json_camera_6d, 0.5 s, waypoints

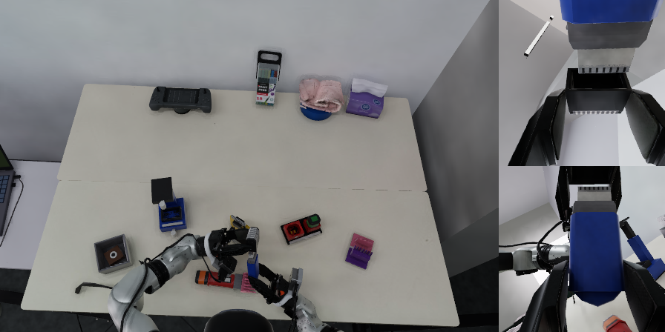R 11 266 941, -74 -64 -21, 19 -49 85, 40. L 0 175 890, 93 -19 -31, 18 -49 85, 45. Camera 1099, 1 -47 -88
{"right": {"position": [0.011, 0.266, 0.941], "rotation": [0.647, -0.591, -0.481, 0.188, -0.489, 0.852], "gripper": 0.040}, "left": {"position": [0.000, 0.175, 0.890], "rotation": [0.315, 0.850, 0.423, 0.180, -0.491, 0.852], "gripper": 0.045}}

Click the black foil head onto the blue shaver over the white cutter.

{"right": {"position": [0.011, 0.266, 0.941], "rotation": [0.646, -0.593, -0.481, 0.187, -0.488, 0.853], "gripper": 0.000}, "left": {"position": [-0.004, 0.191, 0.903], "rotation": [0.376, 0.839, 0.392, 0.178, -0.481, 0.859], "gripper": 0.000}}
